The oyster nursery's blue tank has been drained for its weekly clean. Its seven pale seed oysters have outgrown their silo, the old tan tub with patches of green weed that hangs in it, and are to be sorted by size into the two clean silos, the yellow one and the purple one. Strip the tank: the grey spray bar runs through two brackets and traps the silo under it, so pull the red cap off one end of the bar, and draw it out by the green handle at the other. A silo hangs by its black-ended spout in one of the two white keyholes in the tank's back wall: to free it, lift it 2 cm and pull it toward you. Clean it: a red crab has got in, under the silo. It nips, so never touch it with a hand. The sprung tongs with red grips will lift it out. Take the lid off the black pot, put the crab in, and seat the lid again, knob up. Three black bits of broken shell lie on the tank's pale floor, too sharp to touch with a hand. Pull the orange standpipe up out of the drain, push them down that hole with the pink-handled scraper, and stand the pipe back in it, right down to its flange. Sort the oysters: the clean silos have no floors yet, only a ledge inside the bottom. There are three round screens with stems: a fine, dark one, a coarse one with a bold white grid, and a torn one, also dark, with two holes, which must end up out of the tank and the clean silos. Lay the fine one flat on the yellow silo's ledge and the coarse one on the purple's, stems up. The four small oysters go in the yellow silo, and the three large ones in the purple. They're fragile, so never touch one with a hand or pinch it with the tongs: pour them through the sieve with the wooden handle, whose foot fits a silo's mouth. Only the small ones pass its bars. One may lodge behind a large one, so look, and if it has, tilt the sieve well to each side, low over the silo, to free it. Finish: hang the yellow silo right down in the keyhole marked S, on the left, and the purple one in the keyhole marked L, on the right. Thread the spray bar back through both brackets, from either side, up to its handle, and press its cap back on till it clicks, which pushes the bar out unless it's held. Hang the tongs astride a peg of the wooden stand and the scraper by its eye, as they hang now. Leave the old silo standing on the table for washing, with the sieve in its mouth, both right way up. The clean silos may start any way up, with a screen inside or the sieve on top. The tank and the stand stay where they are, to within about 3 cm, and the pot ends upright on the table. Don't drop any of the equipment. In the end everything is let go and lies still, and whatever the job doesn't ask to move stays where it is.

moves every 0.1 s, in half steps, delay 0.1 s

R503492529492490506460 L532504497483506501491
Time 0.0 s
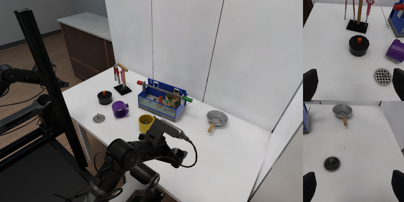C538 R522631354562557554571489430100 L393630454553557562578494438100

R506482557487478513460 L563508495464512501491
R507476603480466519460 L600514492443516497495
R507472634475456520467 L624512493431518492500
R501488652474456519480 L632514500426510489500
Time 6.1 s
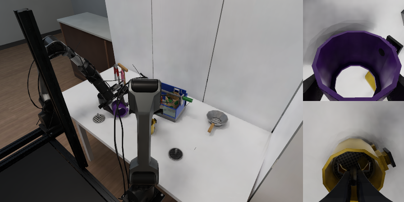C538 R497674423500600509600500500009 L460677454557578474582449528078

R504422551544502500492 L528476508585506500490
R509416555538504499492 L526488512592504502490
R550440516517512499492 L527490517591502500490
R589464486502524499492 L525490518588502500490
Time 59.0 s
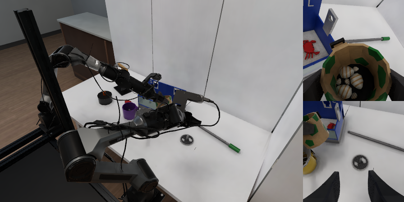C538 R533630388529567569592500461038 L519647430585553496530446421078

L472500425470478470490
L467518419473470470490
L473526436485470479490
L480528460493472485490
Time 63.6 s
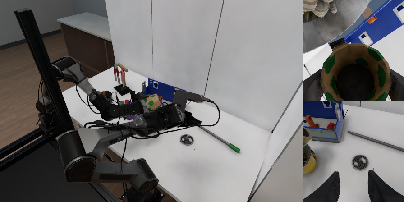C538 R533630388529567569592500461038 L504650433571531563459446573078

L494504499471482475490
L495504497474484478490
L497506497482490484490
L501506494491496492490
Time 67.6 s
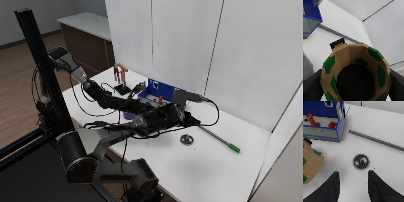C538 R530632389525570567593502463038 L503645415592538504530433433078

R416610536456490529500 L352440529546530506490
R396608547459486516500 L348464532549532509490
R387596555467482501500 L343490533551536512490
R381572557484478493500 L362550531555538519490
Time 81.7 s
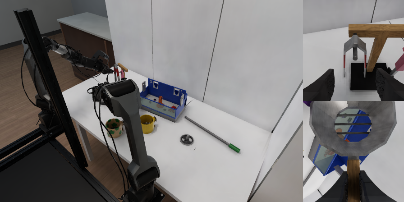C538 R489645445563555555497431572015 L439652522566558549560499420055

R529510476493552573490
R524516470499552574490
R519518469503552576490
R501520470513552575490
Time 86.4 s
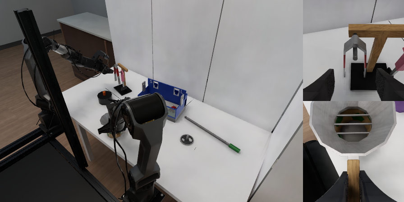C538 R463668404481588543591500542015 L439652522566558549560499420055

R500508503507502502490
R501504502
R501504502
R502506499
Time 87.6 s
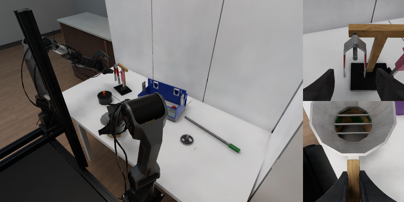C538 R463668404480586546591499541015 L439652522566558549560499420055

hold
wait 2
R502502499498500501528
R502502499498500501528
R500500497500500500522
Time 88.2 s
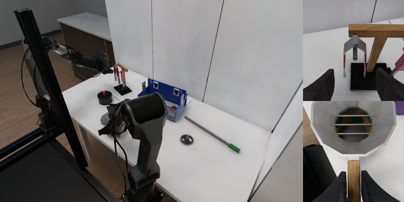C538 R463668404479586546591500541038 L439652522566558549560499420055

R503502497
R504502499
R503502497
R502502496
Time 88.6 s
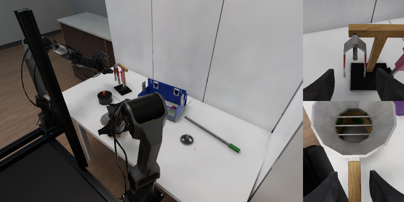C538 R463668404480586546591500540041 L439652522566558549560499420055

R507472489
R512442483
R494436534507502505500
R469442591512504511500
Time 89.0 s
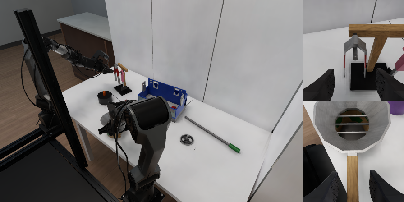C538 R464663403480586546592500540041 L439652522566558549560499420055

R448458644522504518500
R437474669528502518500
R433482680537500519500
R431484684539500519500
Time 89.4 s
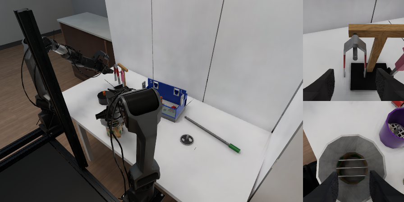C538 R456659424474580555592503539041 L439652522566558549560499420055

R437488674541500518500
R443494664541498515500
R447504653540498514500
R449510649540500514500
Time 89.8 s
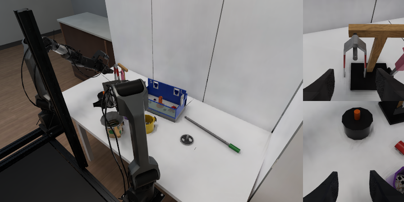C538 R445661454467563570591503540041 L439652522566558549560499420055

R451518639539502512500
R456522632539502509500
R466522606533502509500
R475516586529502507500
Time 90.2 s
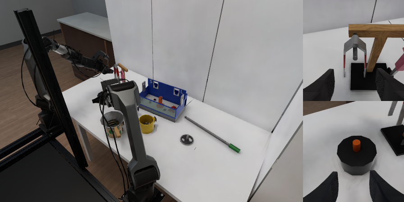C538 R438668472464550579591502541041 L439652522566558549560499420055

R488504551519502505500
R494490531513502503500
R501484517507502502500
R501482514507502502500
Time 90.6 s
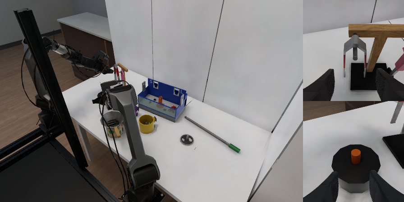C538 R435671479463543582591500541041 L439652522566558549560499420055

R502484512507502502500
R502484512507502502500
R502488509
R501492507
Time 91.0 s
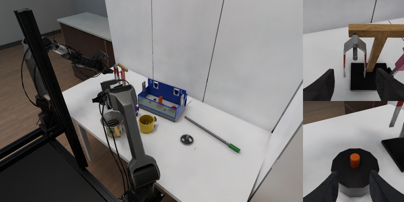C538 R435670480463541584592500540041 L439652522566558549560499420055

R501498504
hold
hold
hold
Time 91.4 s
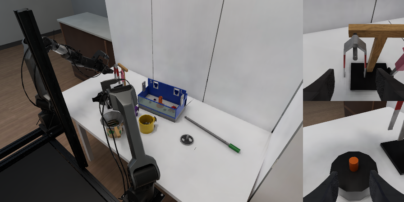C538 R435669480464540584592500540041 L439652522566558549560499420055

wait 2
R493508516 L515510509
R486518533 L530522517
R482524544 L540530527
R480532545 L545530530
R483530540495500497500 L540526529
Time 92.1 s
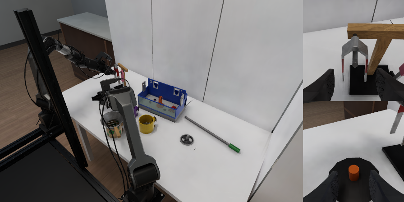C538 R432672487463538585592500540041 L444657525565558548560499420055

R485526536495500497500 L534522526502500499500
R491518520 L521512516
R496510508 L512504508
R500506500 L507498502
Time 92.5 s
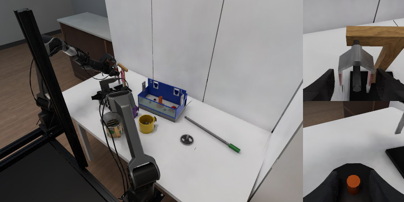C538 R430675492464539585592499540041 L447660528565558548560499420055

R500504497 L506496501
R500504497 L506496501
R500504497 L506496501
R500504497 L506496501
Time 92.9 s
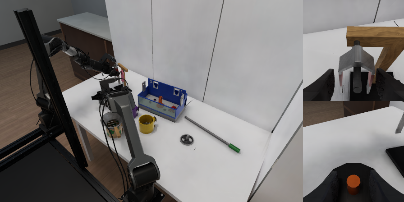C538 R430675492464540584592499540041 L448660528565558549560499420055

L503498500
hold
hold
hold
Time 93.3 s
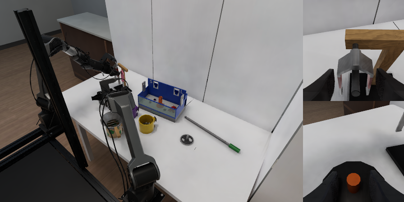C538 R430675491464541584592499540041 L448660528566558549560499420055

R500498500500500500460 L500500500500500500481
R500498500500500500460 L500500500500500500481
R500498500500500500473 L500500500500500500489
R500498500500500500485
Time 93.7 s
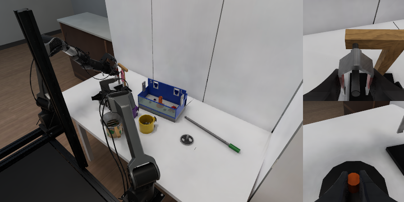C538 R430675491464541584592499540016 L448660528566558549560499420038

R500498500500500500485
R500500500500500500485
R505472496 L496486498
R508446491497500500490 L492474499
R536440462489502493490 L477474488
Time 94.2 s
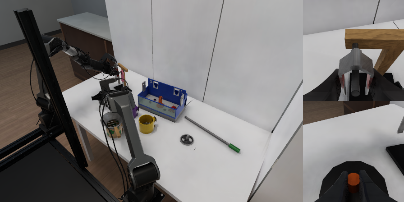C538 R431675491464542583592499540016 L448660528566558548560498420037

R561438439483504488490 L465476477
R585448417477504485490 L449482467
R597460407473506483490 L443488456
R602466400474506485490 L454452447510498497500
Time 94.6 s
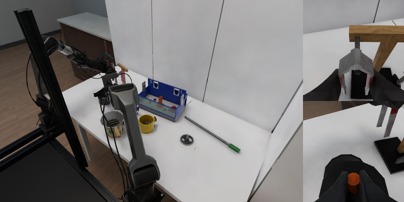C538 R440665481468552579592498538016 L443657525565558549561499421037

R602468397474506485490 L464418441519496495500
R607464391476508486490 L469380437531494490500
R613462386477508488490 L469366435537492488500
R618462382478510489490 L492368424535496486500
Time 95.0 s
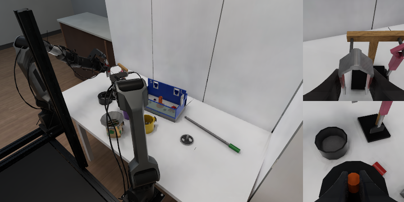C538 R460657461477567571594495534016 L436640515566547559564507423037

R618462379480510491490 L512376415530502486500
R618464379482514494490 L564410405515516490500
R617464378485516494490 L602440400503528495500
R614466380487518497490 L631472402493532498500
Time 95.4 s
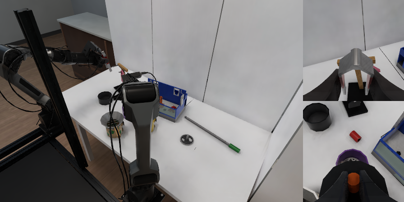C538 R478650444484574566596495529016 L442624502572536560559515421037

R611468383489520499490 L642482408488532502500
R609470384491524502490 L650494412487528506500
R607472385495528504490 L650500415486524509500
R607472385499532506490 L640500421488518507500
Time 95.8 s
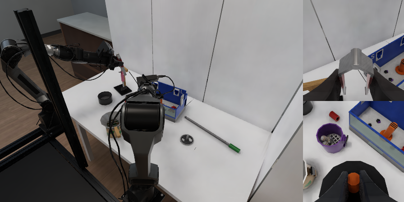C538 R499642423494577564599496514016 L470620484582540541540511409037

R606470386502536506490 L628500428488514505500
R606470386507542505490 L620500435490510503500
R604470388511548504490 L615500436490508503500
R600474392514552501490 L615498436493506504500
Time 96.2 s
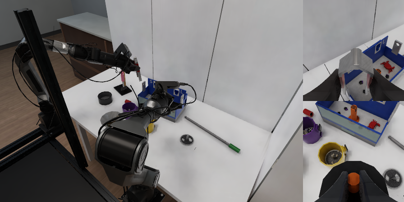C538 R518635404509574567599498489016 L492621472584545531532507405037

R594474397516552500490 L615498436493504504500
R572482420513542500490 L623512442493500504500
R551486442510532500490 L630524447492498506500
R524496470506516501490 L628554467490492510500
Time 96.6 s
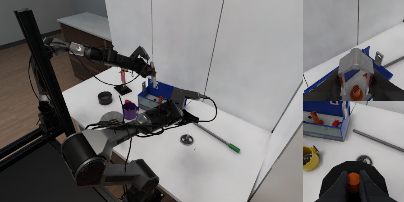C538 R532631391527568568594499465016 L511622463584547528530504405037

R510502487503508503490 L621576483489488515500
R500506497 L604596500490488513500
R497506500 L590604509490488513500
R497506500 L559600511494490508500
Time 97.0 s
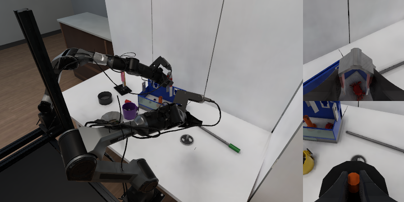C538 R534630388530567568592499460016 L531636459578555529535500406037

R497506500 L533590512497494503500
R497504500 L512570508
L507552505
L504528505
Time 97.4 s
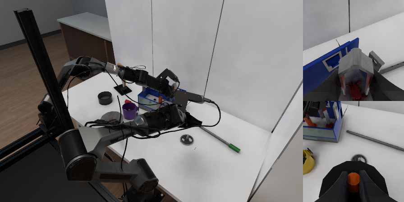C538 R534630388530567568592500460016 L536654460575559531539499408037

L504510505
L502496506
L501492504
L501492504
